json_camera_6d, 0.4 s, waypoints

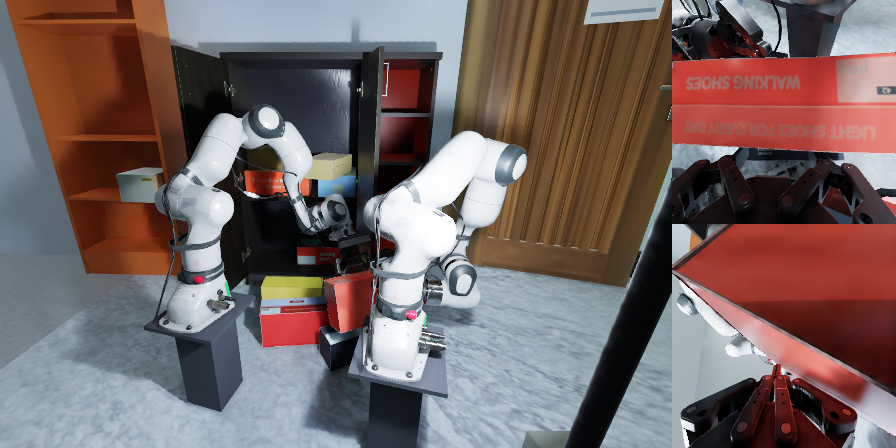R 137 215 1097, -99 -12 5, -8 85 52, 0. L 89 222 1220, 28 95 -16, -91 22 -35, 89. Camera 921, 1 -94 -33
{"right": {"position": [0.137, 0.215, 1.097], "rotation": [0.108, -0.514, 0.851, -0.077, 0.849, 0.522], "gripper": 0.000}, "left": {"position": [0.089, 0.222, 1.220], "rotation": [0.296, -0.243, -0.924, -0.912, 0.216, -0.349], "gripper": 0.089}}

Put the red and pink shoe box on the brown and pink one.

{"right": {"position": [0.071, 0.204, 1.142], "rotation": [0.217, -0.509, 0.833, -0.059, 0.845, 0.532], "gripper": 0.000}, "left": {"position": [0.031, 0.197, 1.211], "rotation": [0.248, -0.277, -0.928, -0.945, 0.143, -0.295], "gripper": 0.088}}
